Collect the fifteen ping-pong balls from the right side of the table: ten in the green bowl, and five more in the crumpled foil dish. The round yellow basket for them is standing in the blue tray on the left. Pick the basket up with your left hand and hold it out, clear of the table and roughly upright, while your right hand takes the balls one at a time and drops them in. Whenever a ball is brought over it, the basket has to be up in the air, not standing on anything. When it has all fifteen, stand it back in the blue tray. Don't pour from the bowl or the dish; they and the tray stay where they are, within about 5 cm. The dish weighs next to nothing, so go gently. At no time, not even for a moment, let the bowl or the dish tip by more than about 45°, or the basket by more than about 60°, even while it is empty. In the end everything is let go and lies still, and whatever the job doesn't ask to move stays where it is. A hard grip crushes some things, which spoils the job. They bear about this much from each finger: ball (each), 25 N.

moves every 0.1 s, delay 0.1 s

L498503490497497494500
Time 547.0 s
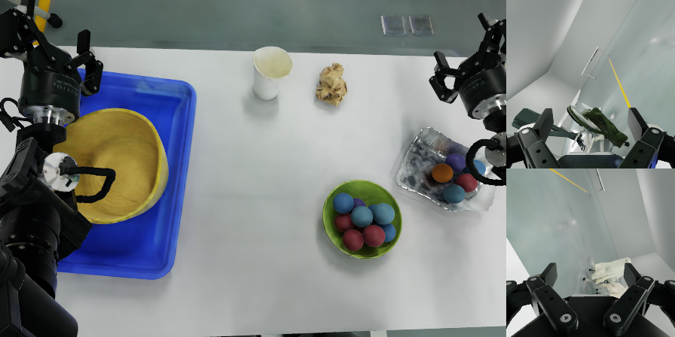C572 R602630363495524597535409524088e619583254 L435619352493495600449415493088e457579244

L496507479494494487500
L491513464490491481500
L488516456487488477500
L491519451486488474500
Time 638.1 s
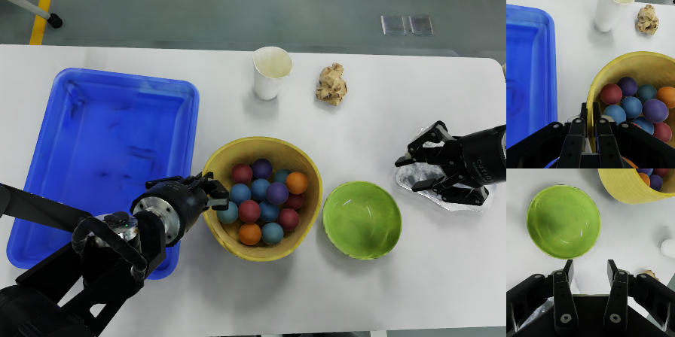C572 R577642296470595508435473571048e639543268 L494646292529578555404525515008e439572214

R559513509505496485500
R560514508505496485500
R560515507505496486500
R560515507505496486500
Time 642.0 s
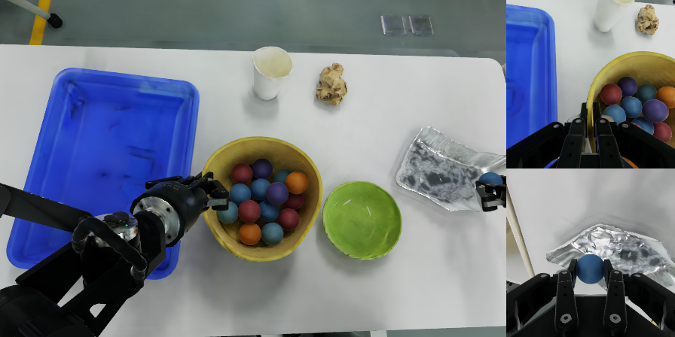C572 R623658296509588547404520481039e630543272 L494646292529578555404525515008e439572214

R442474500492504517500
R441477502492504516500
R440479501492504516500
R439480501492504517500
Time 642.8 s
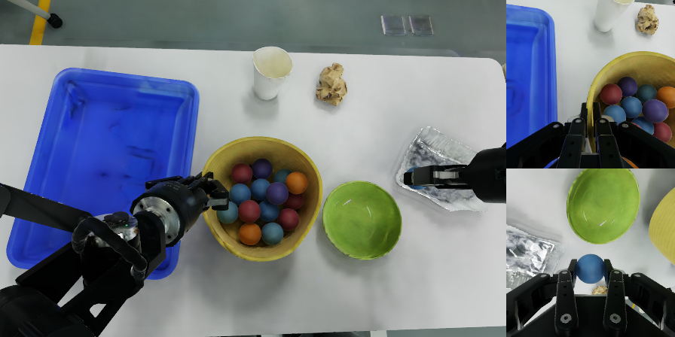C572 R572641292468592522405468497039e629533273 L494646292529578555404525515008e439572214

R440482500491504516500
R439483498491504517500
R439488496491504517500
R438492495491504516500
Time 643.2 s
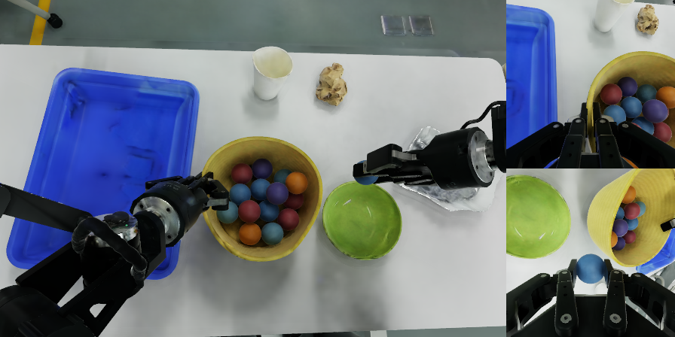C572 R547633291448584512416447509039e623538274 L494646292529578555404525515008e439572214

R439500492491503515500
R440505491491503515500e477539499
R453509491494502510500e480535497
R466511492496502505500
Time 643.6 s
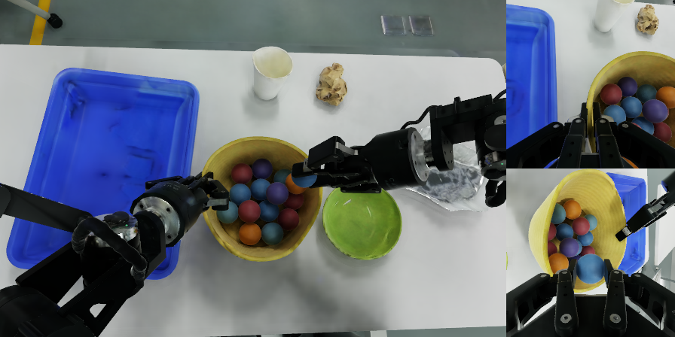C572 R526632289434574506428434519039e616548275 L494646292529578555404525515008e439572214

R482507495498501502500
R494503497
hold
hold
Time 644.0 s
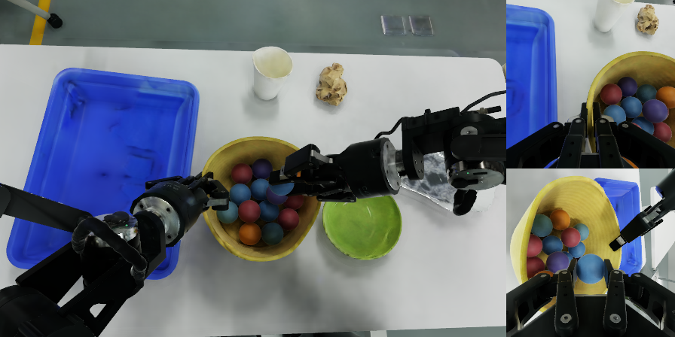C572 R519634287431573505430432522039e612553274 L494646292529578555404525515008e439572214

hold
R500499501500500500514
R500498501500500500514
R509489501500500500509
R519481500
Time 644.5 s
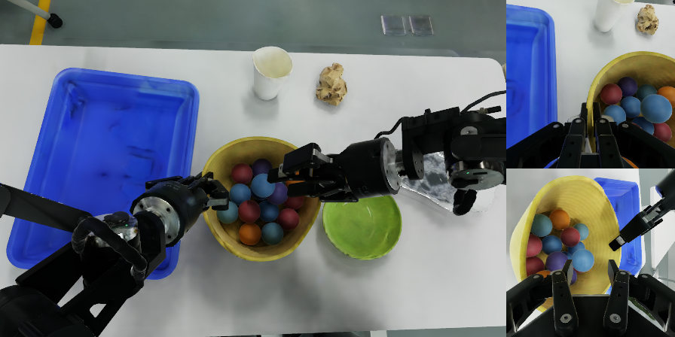C572 R520633286431572504430432522052e614551274 L494646292529578555404525515008e439572214

R533475504503501497500 L496494501
R542473506506503495500 L492488502
R549480507507503493500e540473492 L486481504
R554487507507503492500 L482477503e486474503
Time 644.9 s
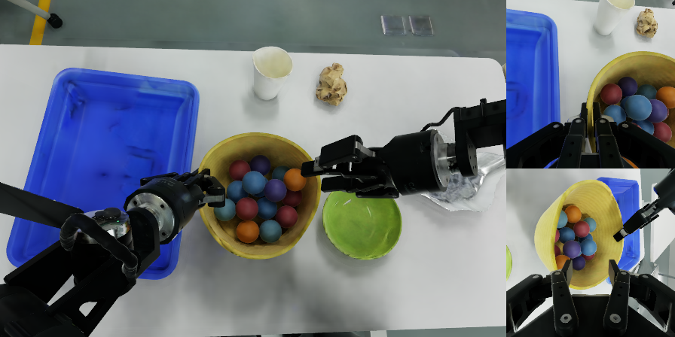C572 R533625287435575509427434519052e624543274 L492643293529578556404525515008e438569214

R550493507506504493500 L473474504500498501492e484467501
R546498506506504493500 L466471506500496501492
R535499505504503495500 L457476504500491500492
R527499504503502496500 L451484499499488500492
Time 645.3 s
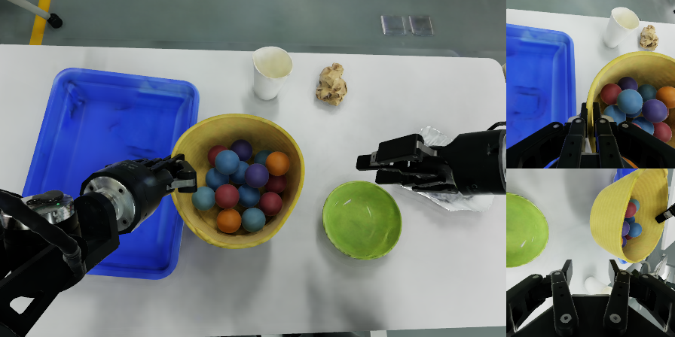C572 R553623290443580520422440517052e637536269 L479630296526577558404527508008e432556213

R515499502502501498500 L448494498498487500492
R506500500 L446500499498486500492
L446503499498486500492
L448503499498487500492
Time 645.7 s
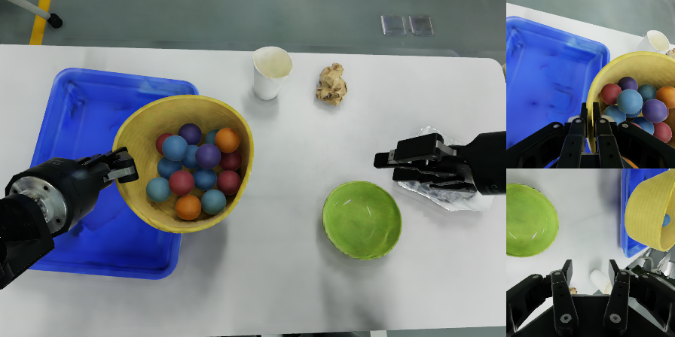C572 R557623291445581521421441517052e640534268 L459628295516578561405529489008e430547208

L449503499499487500492
L449502500499486499492
L452509499499486499492
L454515499499487499492
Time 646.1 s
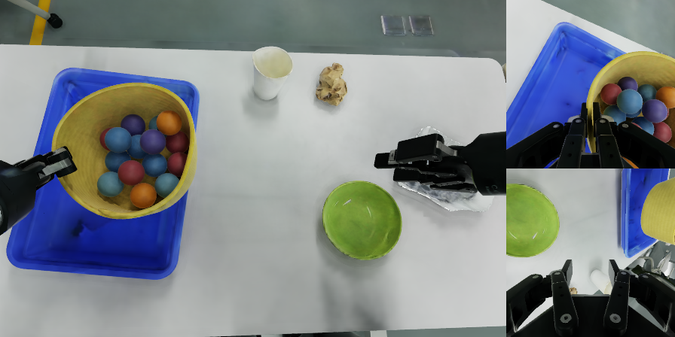C572 R557623291445581521421441517052e640534268 L441629295507578562409530472008e429545207

L472530496499487498492
L487542495499487498492
L500542497499493498492
L503537501
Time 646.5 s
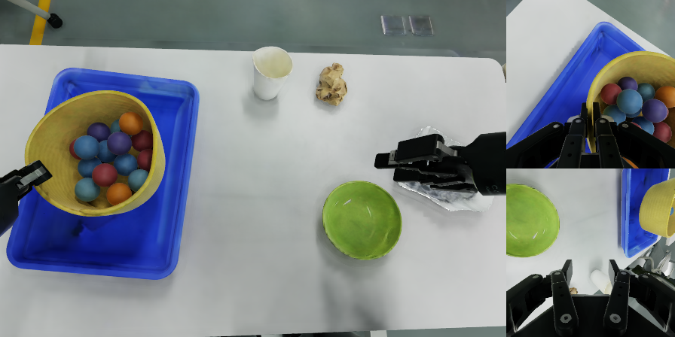C572 R557623291445581521421441517052e640534267 L429645293496580560416529455008e432555207

L504529504
L503524503
L502516503
L502512502
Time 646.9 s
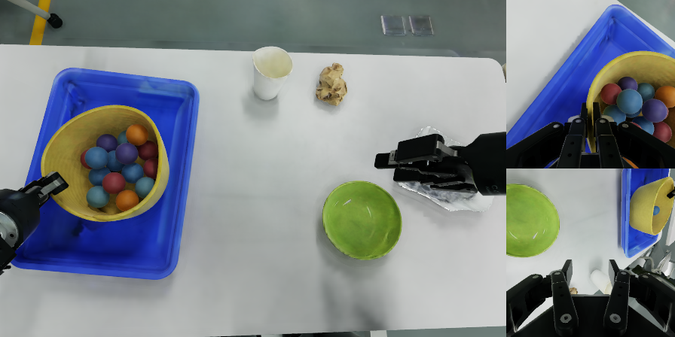C572 R557623291445581521421441517052e640534267 L430655293496580560416530455008e434563209

L502506502
L501502501
hold
hold
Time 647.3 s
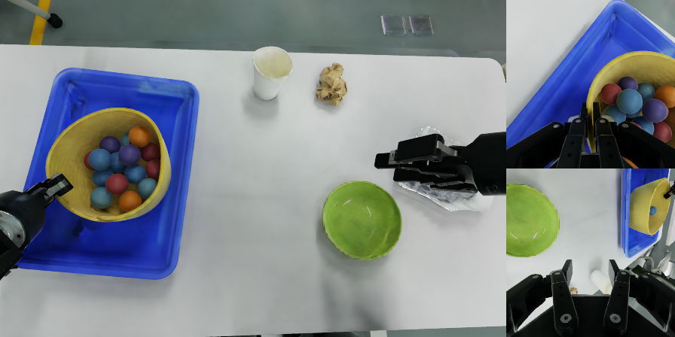C572 R557623291445581521421441517052e640534267 L430657293496579561416530455008e435565210

hold
L500499501501500500514
L500499500501500500514
L500499498500500500529
L500499497499500500521
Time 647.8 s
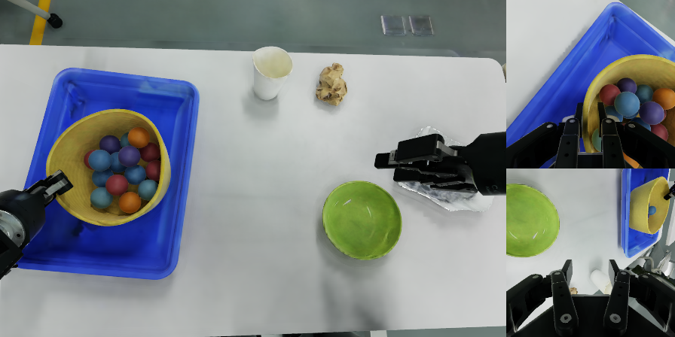C572 R557623291445581521421441517052e640534267 L431656294497579562416531456024e435565209

L499492492500500500517
L498485487500500500508
L495478479499500501508
L494472476499500501505
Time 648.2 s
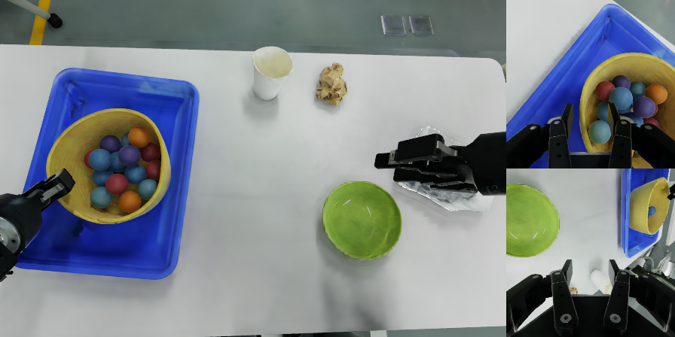C572 R557623291445581521421441517052e640534267 L432651291498578562416532456046e434560206

L490469476
L487468479
L488473485
L489480488
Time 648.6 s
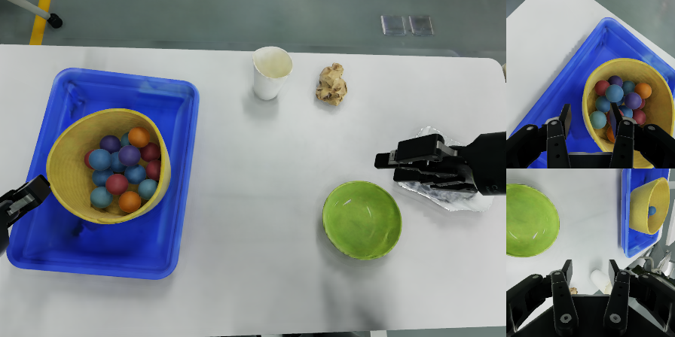C572 R557623291445581521421441517052e640534267 L428637284498578562416532456049e430545201

L493490493
L496498496
L500500498
hold
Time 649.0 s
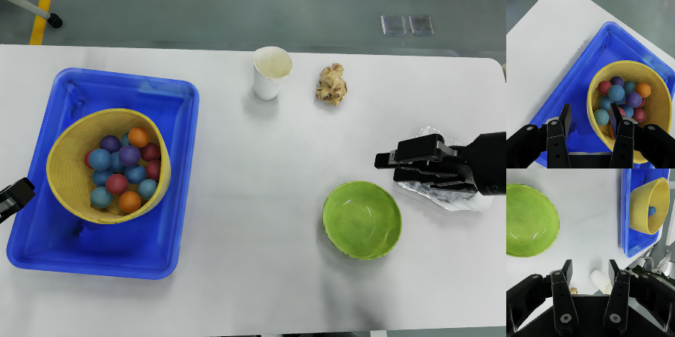C572 R557623291445581521421441517052e640534267 L427634283497579561416531456049e430539201

hold
hold
hold
hold
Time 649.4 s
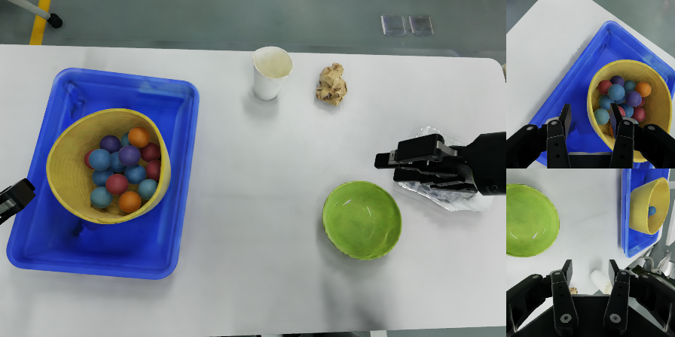C572 R557623291445581521421441517052e640534267 L427634282497579561416531456049e430539201

hold
hold
hold
hold
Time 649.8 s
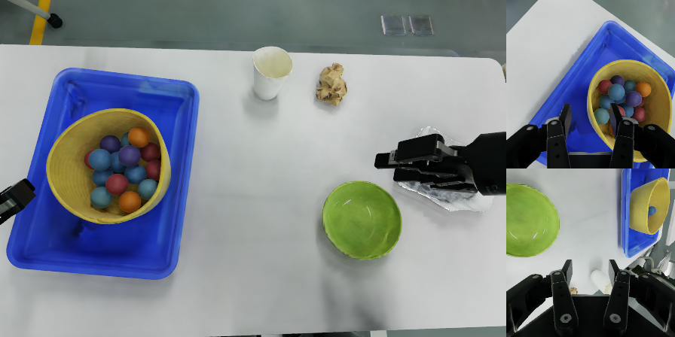C572 R557623291445581521421441517052e640534267 L427634282497579561416531456049e430539201

hold
hold
hold
hold
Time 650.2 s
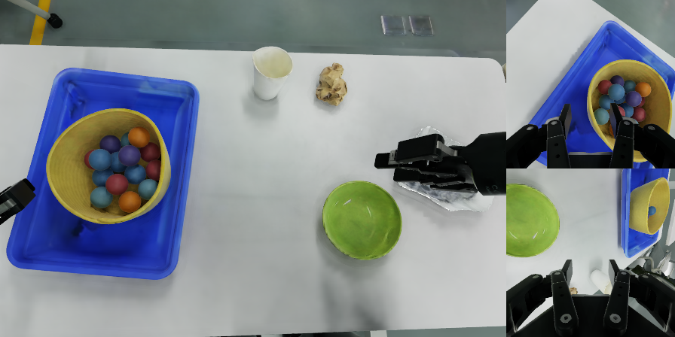C572 R557623291445581521421441517052e640534267 L427634282497579561416531456049e430539201

done
